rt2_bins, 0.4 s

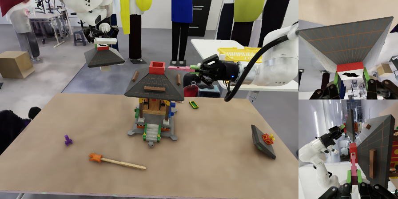R 514 -148 301, 10 100 0, 1 0 -100, 13. L 631 243 353, 46 21 -86, -41 91 0, 49. Camera -101 18 577, 82 1 -57, 3 -100 2

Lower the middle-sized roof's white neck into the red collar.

0 128 128 128 128 128 128 255 110 84 158 128 127 104 231
